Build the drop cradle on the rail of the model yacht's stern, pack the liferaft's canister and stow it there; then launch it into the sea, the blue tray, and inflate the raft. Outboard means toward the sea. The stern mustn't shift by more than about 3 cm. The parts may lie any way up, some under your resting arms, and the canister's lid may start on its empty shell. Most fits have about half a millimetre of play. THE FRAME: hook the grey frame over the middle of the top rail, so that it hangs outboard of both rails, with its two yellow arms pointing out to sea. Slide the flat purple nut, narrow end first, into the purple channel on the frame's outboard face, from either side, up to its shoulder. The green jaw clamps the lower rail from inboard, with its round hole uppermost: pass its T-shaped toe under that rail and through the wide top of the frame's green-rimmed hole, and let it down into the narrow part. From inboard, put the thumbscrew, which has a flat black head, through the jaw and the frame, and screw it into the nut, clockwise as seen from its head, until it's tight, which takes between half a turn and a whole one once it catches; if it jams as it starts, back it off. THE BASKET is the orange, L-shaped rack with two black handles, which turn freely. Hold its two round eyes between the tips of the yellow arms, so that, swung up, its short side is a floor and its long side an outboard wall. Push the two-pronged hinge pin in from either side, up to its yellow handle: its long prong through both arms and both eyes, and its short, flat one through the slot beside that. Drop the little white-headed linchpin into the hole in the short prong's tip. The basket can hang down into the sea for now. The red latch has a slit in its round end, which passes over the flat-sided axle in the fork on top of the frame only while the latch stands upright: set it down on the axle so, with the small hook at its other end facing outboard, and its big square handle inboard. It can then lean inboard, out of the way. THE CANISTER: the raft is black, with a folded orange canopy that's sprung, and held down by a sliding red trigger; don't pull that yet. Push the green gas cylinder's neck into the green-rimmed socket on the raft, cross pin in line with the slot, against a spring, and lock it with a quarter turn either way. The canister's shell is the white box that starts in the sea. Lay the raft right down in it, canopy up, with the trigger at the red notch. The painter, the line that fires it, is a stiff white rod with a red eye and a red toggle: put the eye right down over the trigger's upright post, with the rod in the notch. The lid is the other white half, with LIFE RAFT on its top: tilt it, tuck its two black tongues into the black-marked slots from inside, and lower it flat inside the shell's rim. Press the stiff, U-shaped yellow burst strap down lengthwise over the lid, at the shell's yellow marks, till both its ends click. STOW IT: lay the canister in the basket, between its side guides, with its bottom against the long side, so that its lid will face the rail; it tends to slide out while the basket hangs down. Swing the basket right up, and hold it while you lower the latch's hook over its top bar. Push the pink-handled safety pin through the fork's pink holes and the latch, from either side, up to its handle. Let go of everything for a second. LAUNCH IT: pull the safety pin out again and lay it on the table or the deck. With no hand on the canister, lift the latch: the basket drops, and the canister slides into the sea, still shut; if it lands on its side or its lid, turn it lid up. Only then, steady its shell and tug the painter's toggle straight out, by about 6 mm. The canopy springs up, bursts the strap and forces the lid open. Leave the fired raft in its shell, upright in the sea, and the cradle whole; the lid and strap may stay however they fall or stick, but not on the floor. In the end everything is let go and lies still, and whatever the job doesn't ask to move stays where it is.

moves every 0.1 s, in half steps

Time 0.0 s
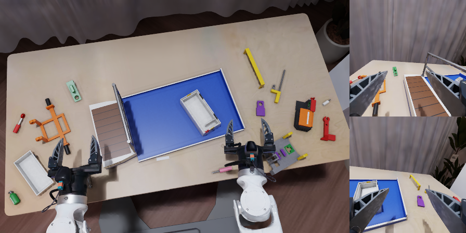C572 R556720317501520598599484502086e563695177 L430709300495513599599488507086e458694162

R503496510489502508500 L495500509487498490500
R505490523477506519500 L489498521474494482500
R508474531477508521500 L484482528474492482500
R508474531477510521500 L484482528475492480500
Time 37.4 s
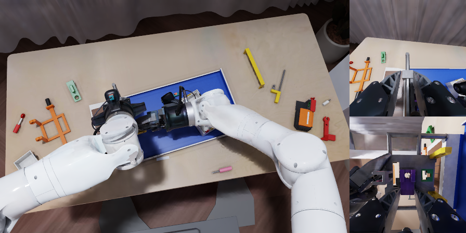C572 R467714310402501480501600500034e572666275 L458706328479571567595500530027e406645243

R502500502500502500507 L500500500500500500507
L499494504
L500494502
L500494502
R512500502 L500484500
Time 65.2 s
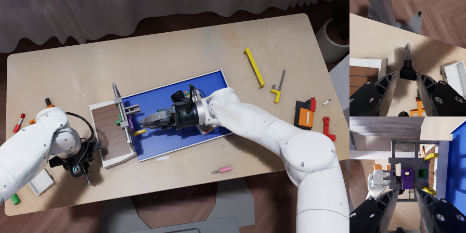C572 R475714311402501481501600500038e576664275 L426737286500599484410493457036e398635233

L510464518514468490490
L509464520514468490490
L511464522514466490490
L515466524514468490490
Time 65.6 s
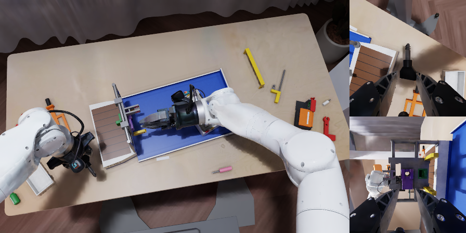C572 R475714311402501481501600500038e576664275 L428731289509599493421502438036e395633228

L515466524514468490490
L514468526514466490490
L514468528516466490490
L516468529514468490490
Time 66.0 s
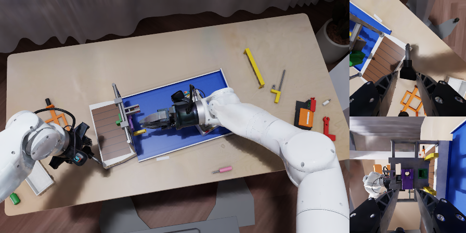C572 R475714311402501481501600500038e576664275 L431723295517598507442516420036e393632222

L518468529514468488490
L516470531514468490490e493510479
L516472529514468490490e495510481
L518478527514468490490
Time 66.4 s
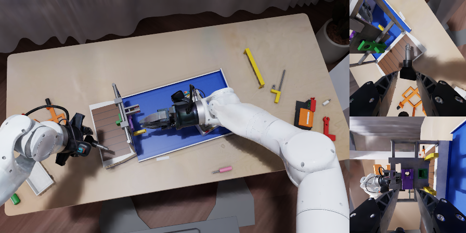C572 R475714311402501481501600500038e576664275 L434717302521595522464528411036e391633218

L514480526514466490490
L515484522512466490490
L513488520512468490490
L513496520514468490490
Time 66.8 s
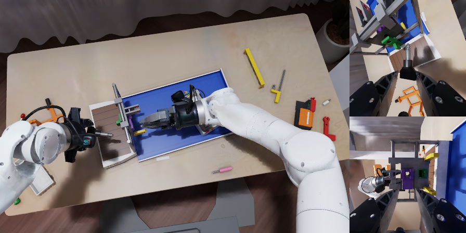C572 R475714311402501481501600500038e576664275 L437713307520591536490539408035e391634215

L512500518514468490490
L507504507507482495490
L505506505505484495490
L506506511507478493490
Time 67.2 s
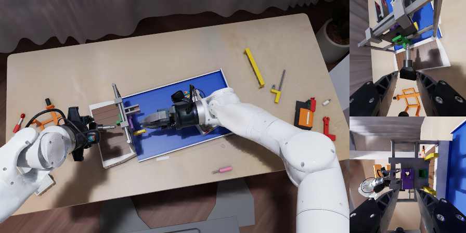C572 R475714311402501481501600500038e576664275 L438713309519588544505544410035e390634214

L505508507507480495490
L505510507507480495490
L507512509509478493490
L507512507509480493490
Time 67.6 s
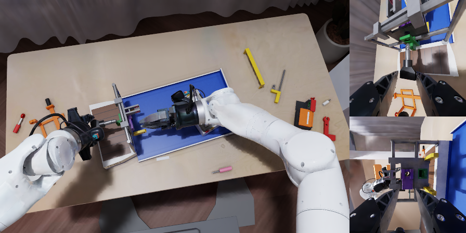C572 R475714311402501481501600500038e576664275 L439715312514583553523550416035e390636213

L506508501503490496490
L502504498
hold
hold
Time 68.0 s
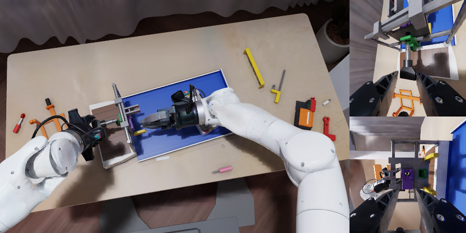C572 R475714311402501481501600500038e576664275 L440715312514583554526550417035e391637214

hold
L502500502
L504500503
L508500503
L508500503
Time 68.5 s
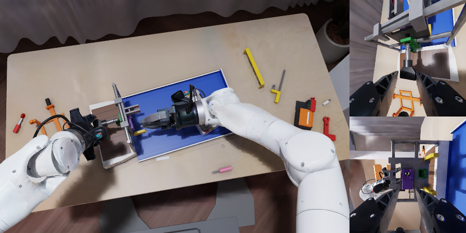C572 R475714311402501481501600500038e576664275 L440715312514583554526550417035e391637214

L508500503
L506500501
L506502501
L506502501
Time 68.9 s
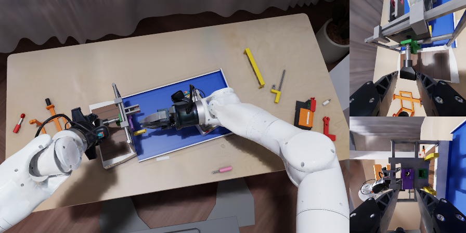C572 R475714311402501481501600500038e576664275 L442715313513583554526550417035e391637215

L508500501
L506500501
L508500501
L508500501
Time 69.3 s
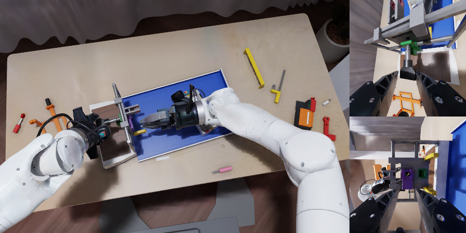C572 R475714311402501481501600500038e576664275 L442715313513583554526550417035e391637216

L510500501
L510500501
L506502501
L504500501
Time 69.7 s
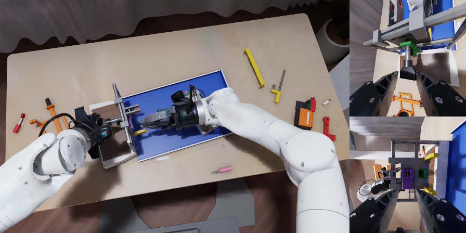C572 R475714311402501481501600500038e576664275 L443715313513583554526549417035e391637217

hold
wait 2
L504500501502500500490
L506502501
L508502501
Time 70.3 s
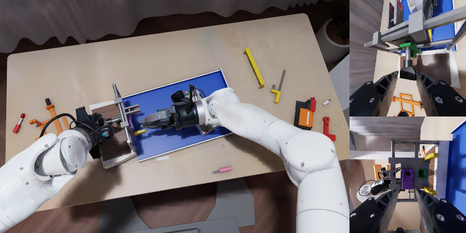C572 R475714311402501481501600500038e576664275 L444716314513583555526550418035e392638217

L508500501
L506500503
L506500503
L504500503
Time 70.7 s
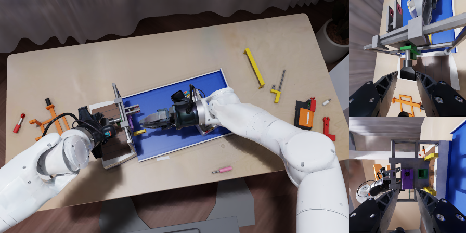C572 R475714311402501481501600500038e576664275 L446715314514583554526550417035e392638218

L504500503
L504500503
L504500503
L506500503
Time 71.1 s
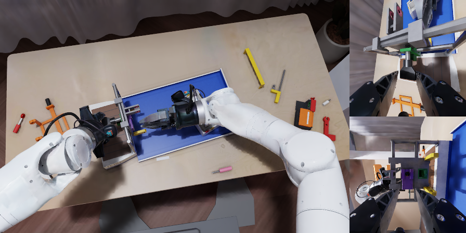C572 R475714311402501481501600500038e576664275 L447716314513583554526550417035e392638219

L508500503
L508500503
L508500503
L504500503
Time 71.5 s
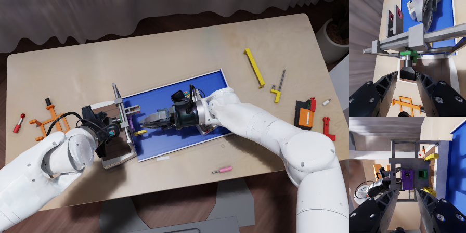C572 R475714311402501481501600500038e576664275 L448716314513583554526550417035e393638220

hold
hold
hold
L500500502500500500514
L500500502500500500509
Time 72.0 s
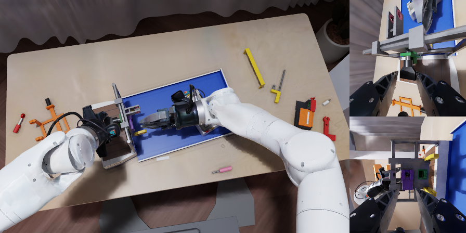C572 R475714311402501481501600500038e576664275 L449716315513583555526550417040e393638221

L498500500500500500507
hold
hold
hold
L497488492
